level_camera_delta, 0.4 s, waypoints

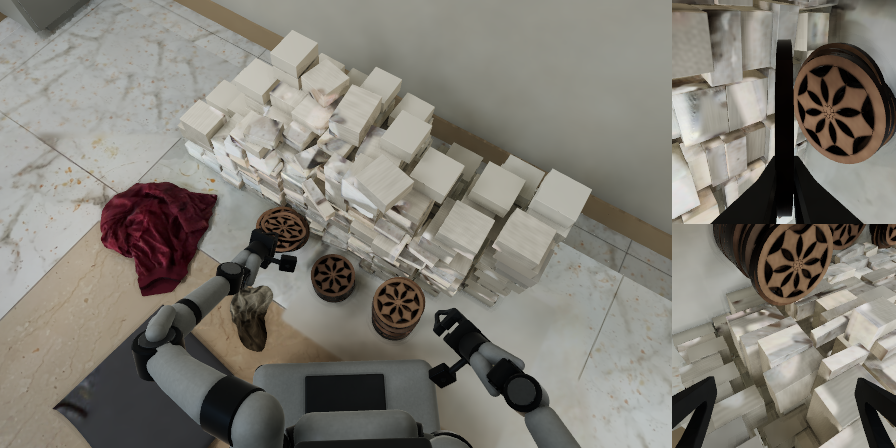R 275 1004 198, -18 80 57, -71 -51 49, 88. L -161 1179 489, 34 62 71, -26 79 -56, 9. Camera 1382, 1 91 41, 100 -1 0

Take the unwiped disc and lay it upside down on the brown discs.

R511497497499504503502 L497506504505497498491
